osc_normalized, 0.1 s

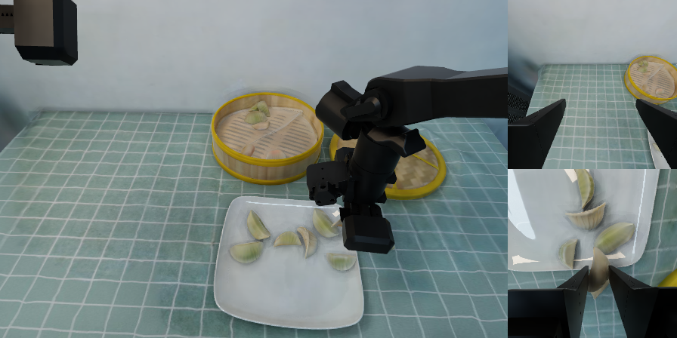R 311 -132 68, 0 0 -100, 99 -12 0, 21. L 353 295 336, 75 0 -66, -1 -100 -1, 86. Camera 8 39 495, 71 -2 -71, -1 -100 2

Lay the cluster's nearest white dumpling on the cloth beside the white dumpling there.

[0.015, -0.172, -0.029, -0.003, 0.005, -0.275, 0.62, 0.000, 0.000, 0.000, 0.000, 0.000, 0.000, -0.99]
